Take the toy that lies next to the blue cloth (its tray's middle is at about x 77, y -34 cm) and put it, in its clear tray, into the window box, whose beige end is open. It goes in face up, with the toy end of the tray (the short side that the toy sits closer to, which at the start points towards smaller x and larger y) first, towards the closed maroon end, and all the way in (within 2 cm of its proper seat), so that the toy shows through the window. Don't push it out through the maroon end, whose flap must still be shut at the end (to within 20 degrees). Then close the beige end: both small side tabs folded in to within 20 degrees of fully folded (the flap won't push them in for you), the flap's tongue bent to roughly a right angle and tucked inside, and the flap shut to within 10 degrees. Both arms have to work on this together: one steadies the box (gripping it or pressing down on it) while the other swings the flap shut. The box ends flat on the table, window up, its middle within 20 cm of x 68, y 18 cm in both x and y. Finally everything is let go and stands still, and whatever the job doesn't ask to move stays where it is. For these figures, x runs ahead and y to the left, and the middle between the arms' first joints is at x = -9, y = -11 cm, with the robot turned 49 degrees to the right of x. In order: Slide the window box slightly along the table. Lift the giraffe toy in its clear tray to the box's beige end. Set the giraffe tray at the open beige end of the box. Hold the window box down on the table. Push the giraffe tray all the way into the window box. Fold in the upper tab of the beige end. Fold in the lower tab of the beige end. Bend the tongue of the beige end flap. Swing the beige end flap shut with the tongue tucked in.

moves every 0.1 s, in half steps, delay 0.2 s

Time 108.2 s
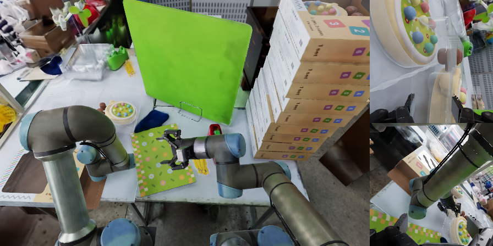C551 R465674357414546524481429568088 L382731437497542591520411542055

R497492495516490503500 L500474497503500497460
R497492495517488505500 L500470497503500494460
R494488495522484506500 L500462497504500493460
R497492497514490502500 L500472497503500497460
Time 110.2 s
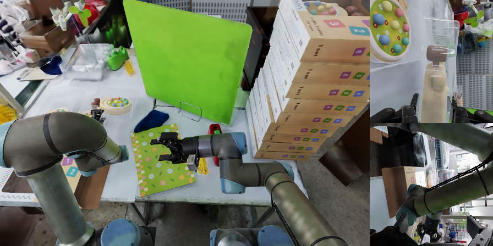C551 R462666352404525508476404512088 L382708435503537593507407537043

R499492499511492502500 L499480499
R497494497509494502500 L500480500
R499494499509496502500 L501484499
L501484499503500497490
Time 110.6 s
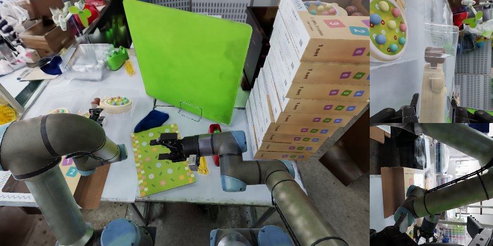C551 R461665351403523505477403504088 L382705435504536593505407536043

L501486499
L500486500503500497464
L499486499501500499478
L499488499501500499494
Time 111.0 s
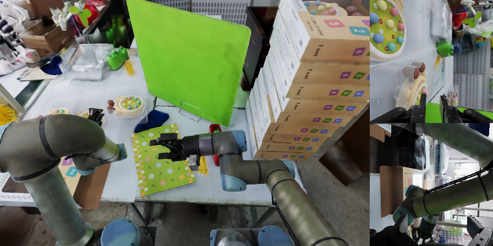C551 R461664351403522504478402501088 L382703434504536593504407535014

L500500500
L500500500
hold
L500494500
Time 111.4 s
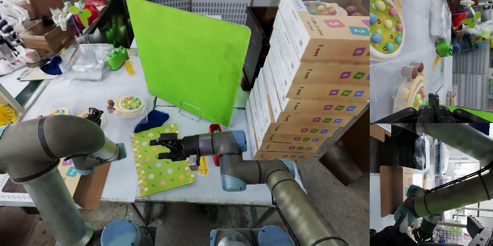C551 R461664351403522504478402501088 L382703434505535593503406535000

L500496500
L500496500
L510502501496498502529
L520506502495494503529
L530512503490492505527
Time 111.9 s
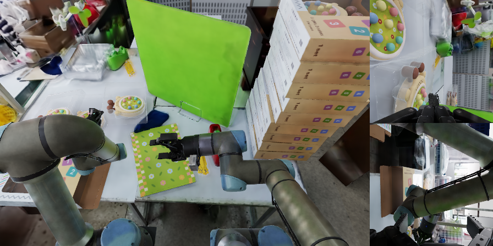C551 R461664351403522504478402501088 L382703434504536593503407535001

L530514503492492503514
L530514503492494503500
L530514503492494503500
L527512503493494505500
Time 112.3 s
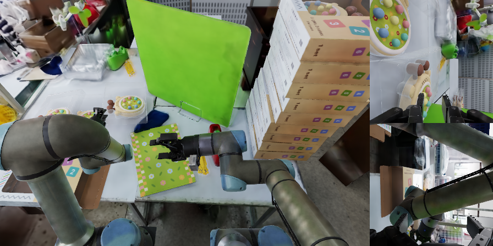C551 R461664351403522504478402501088 L387705435499541591504409541029

L527512503493492505529
L527512503493492505529
L530512503490492505527
L530514503490494505514
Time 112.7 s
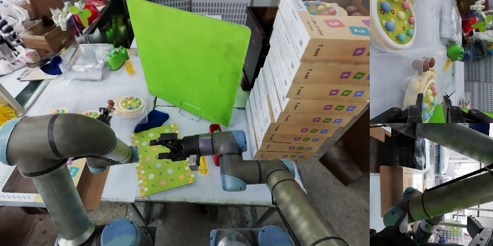C551 R461664351403522504478402501088 L391708435494545589504411545038

L530514503492494503500
L527512503492494503500
L526510501495494503500
L517506502495496503500
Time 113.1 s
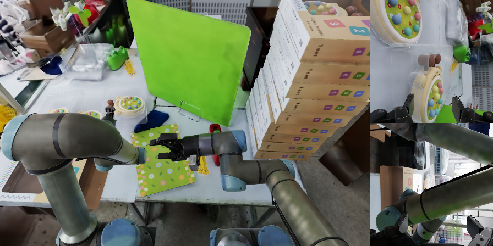C551 R461664351403522504478402501088 L397711436489550586505414551058

L516508501496496502529
L516508501496496502529
L520508502496496502528
L517506502495496503514
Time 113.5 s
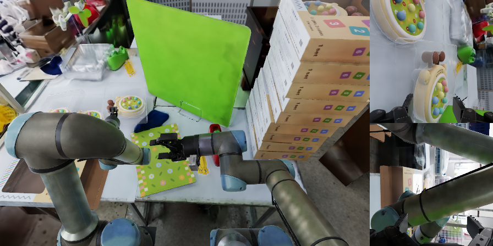C551 R461664351403522504478402501088 L400713436486553583504416554066

L514506502496496502500
L514504502497496503500
L511504502
L511506499496498502500
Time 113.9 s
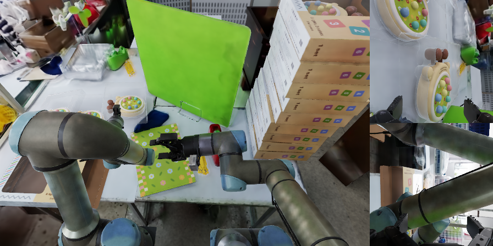C551 R461664351403522504478402501088 L403714437482555581504418557087

L508504500
L510504501497498500500
L509502502
L507504501499498501500
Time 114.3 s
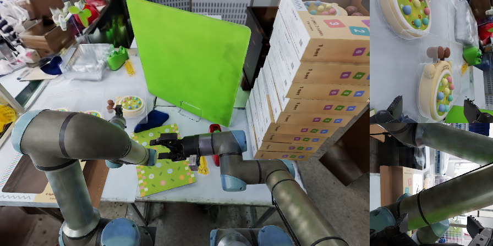C551 R461664351403522504478402501088 L405715437481557580504419558087

L507502501499498501500
L507502501
L507502501499498501500
L506500500
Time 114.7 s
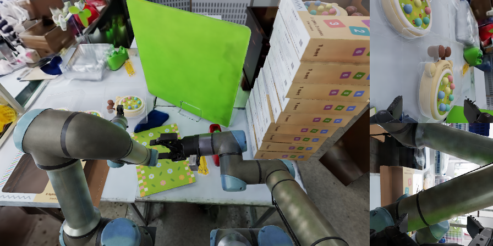C551 R461664351403522504478402501088 L406716437480557579504420559087

L506500500499498501500
L506502500
L507500501
L506500503500498500500
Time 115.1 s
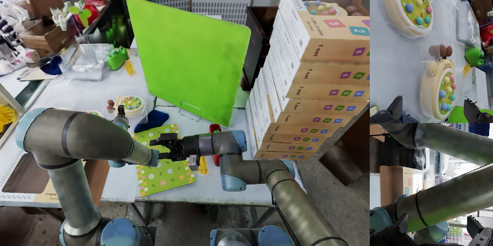C551 R461664351403522504478402501088 L407716437478558579504420560087

L506500503
L504502501497498500500
L506502500
L504500501
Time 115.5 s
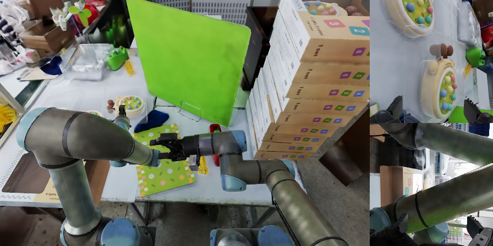C551 R461664351403522504478402501088 L408717437477559578503421561087

L504498501
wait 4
L495508503504500501494
L489518503507502501494
L483530504509502502494
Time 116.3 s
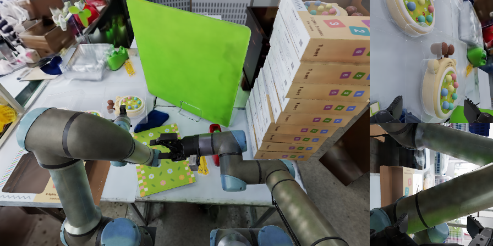C551 R461664351403522504478402501088 L408717437477559578503421561087

L483530504509502502500
L482532505509500502500
L483530504507502501500
L485528505507502501493
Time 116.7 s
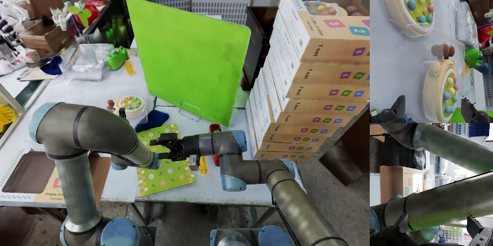C551 R461664351403522504478402501088 L406721438477554581505418556081

L485528505509502502493
L483530507510502501494
L482530505510502501500
L482528505510502501500
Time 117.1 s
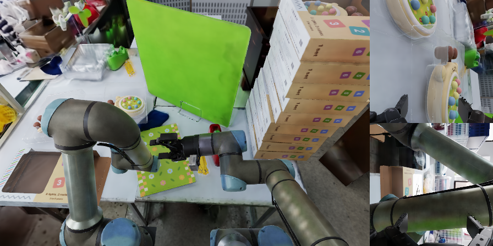C551 R461664351403522504478402501088 L403726439478549584506415552074

L485528505509500502500
L489520503
L493512510
L494506516
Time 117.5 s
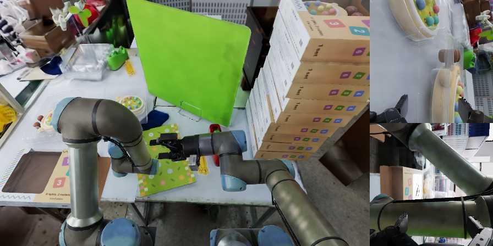C551 R461664351403522504478402501088 L400731440478544587507412546074

L495508520
L495508517
L495508514
L495508514
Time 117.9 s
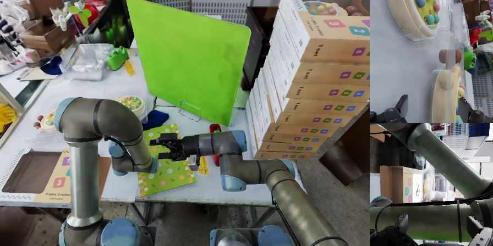C551 R461664351403522504478402501088 L399732443478543587507411546074

L496506513
L496506513
L496506510
L496506510
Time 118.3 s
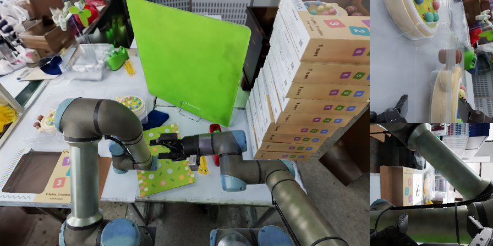C551 R461664351403522504478402501088 L399733446478543587507411546074

L496506510
L496506510
L496506507
L497504506
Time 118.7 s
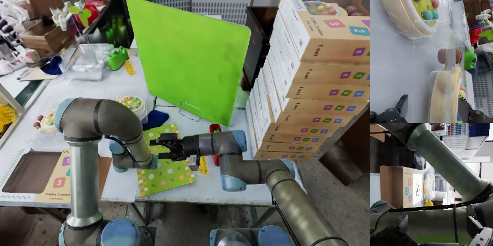C551 R461664351403522504478402501088 L398733448478543587507411546074

L499504504
L499504504
L496506504
L496506504
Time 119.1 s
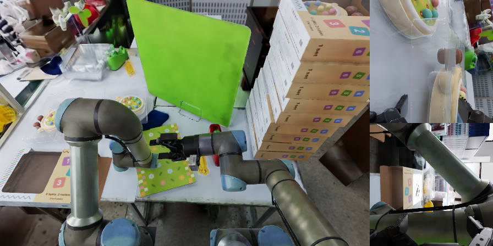C551 R461664351403522504478402501088 L398734449478543587507411546074

L496506504
L499504504
L497504506
L499504504
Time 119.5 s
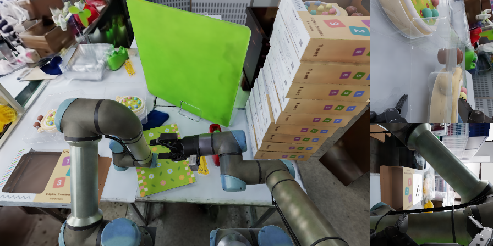C551 R461664351403522504478402501088 L398734450478543587507411546074

L497504506
L499504504
L497504506
L497506503
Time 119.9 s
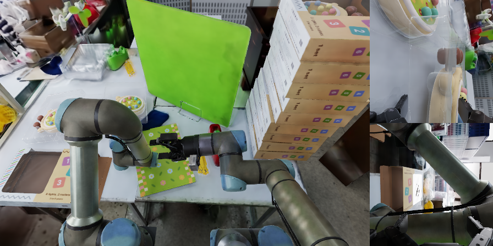C551 R461664351403522504478402501088 L398734451478543587507411546074

L497504503
L499504499
L499502499500500500460
L499502499500500500460
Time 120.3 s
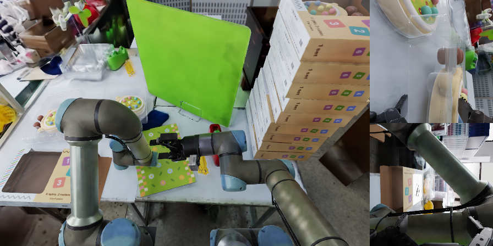C551 R461664351403522504478402501088 L398735451478544587507411546074

L500502500500500500460
L500502500500500500460
L500502500500500500460
L500502500499500501460
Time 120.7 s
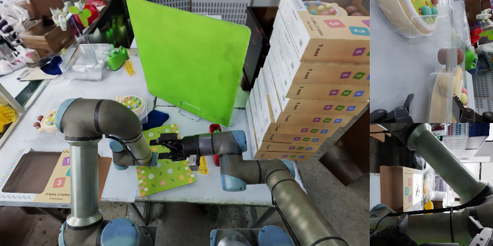C551 R461664351403522504478402501088 L397735451478543587507411546058

hold
hold
hold
hold
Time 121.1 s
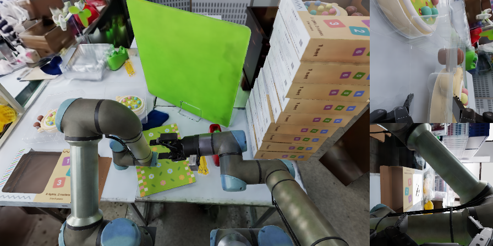C551 R461664351403522504478402501088 L397735451478543587507412546058

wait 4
L501488499503500497490
L501476499504500496490
L501474499504500496490
L499470499504500496490
L500468497505498494460
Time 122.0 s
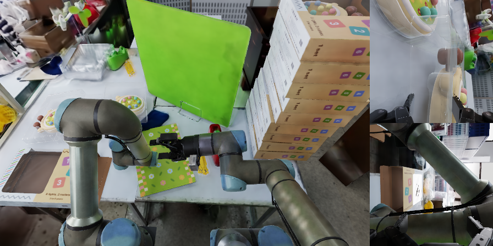C551 R461664351403522504478402501088 L398733451478543588506411545057

L500470497505498494460
L501472499504498496460
L501468499505500497460
L501470499505500497460
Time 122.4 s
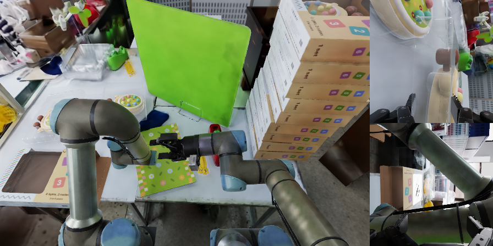C551 R461664351403522504478402501088 L397729450479542588503410543053

L501470499507500495460
L501468499505498494460
L501470499505498494460
L500470497505498494490
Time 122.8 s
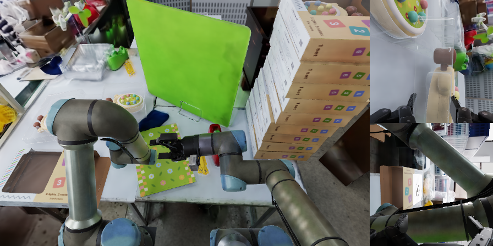C551 R461664351403522504478402501088 L398724450480540589501409541050

L501468499507498495490
L501468499505500497490
L500470500505498497490
L501468499505500494460
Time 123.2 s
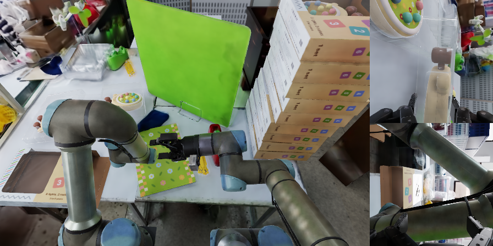C551 R461664351403522504478402501088 L398719450480538590498408538047

L500470497505498494460
L500470497505500494460
L500468497507498495490
L501470499505498497490
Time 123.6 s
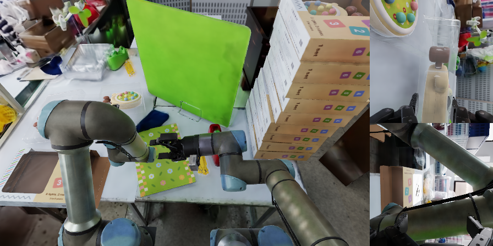C551 R461664351403522504478402501088 L398715450480536591495407536045

L501482499
L500492500
L500494500
L500494500
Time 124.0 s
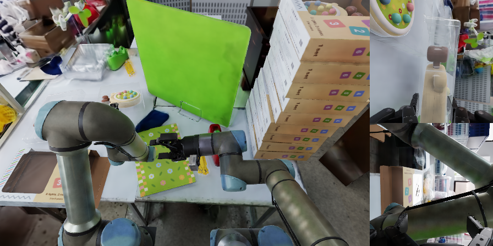C551 R461664351403522504478402501088 L398712449480535592494406534043

L500494500
L500496500
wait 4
L500488497
L500476492
L498474490
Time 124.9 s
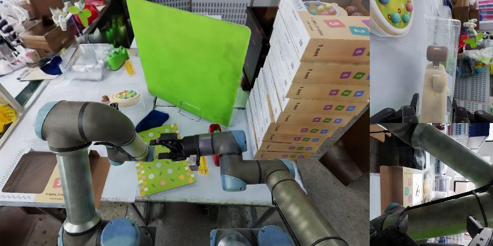C551 R461664351403522504478402501088 L398711449480534592493406534043

L498474490
L497474492
L497474492
L495476490
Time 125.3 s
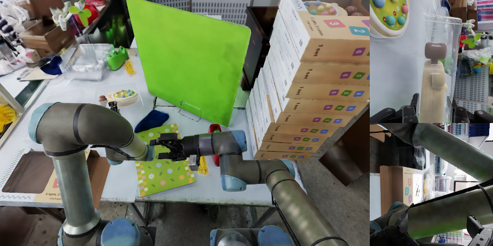C551 R461664351403522504478402501088 L398706448480534592493406534043

L497474489499498499490
L497474489
L498474490
L498476490
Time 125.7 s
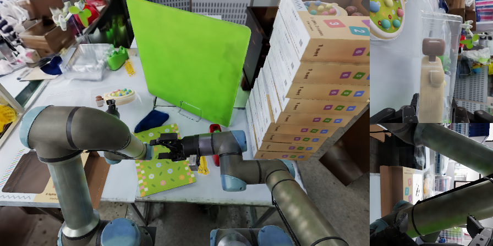C551 R461664351403522504478402501088 L397701446480535592493406534043

L498476490
L495478488
L492478485
L490476481500498500490
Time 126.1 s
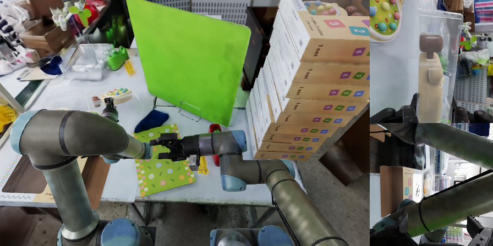C551 R461664351403522504478402501088 L396696444479535592492406534043

L492482485
L492486482500500500490
L489490479499506501490
L486488474499508501490
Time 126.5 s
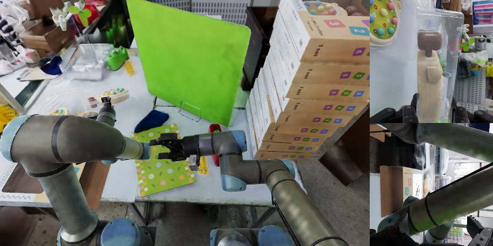C551 R461664351403522504478402501088 L395692441479535591492406534042

L486488474500508500490
L487488475500506500490
L486488474500506500490
L486488477500506500490
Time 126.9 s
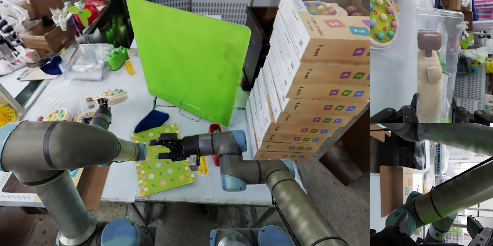C551 R461664351403522504478402501088 L393690436483535592493406534042

L487490475500506500490
L487490475499506501490
L487490472499506501490
L486490474500506500490
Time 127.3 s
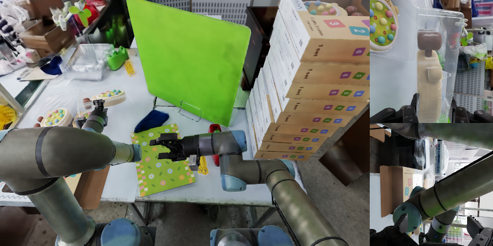C551 R461664351403522504478402501088 L391688432486534593495406534042

L486490474500506500490
L486490474500506500490
L486490471500506500490
L489494477500506500490
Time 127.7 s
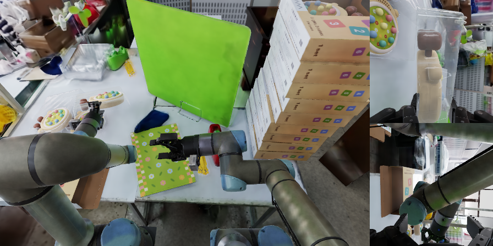C551 R461664351403522504478402501088 L388685426490534593496406534042

L489494477499508501490
L489494477499512501490
L487492472500514500490
L487494472500514500490
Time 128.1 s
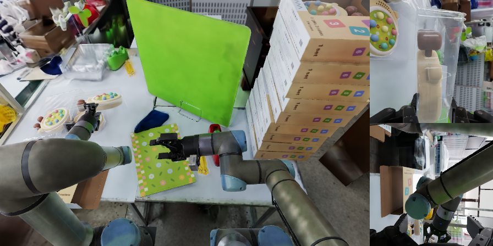C551 R461664351403522504478402501088 L386684423494534594498406534042

L487492472500514500490
L489494477500512500490
L492494476500514500490
L491496474500518500490
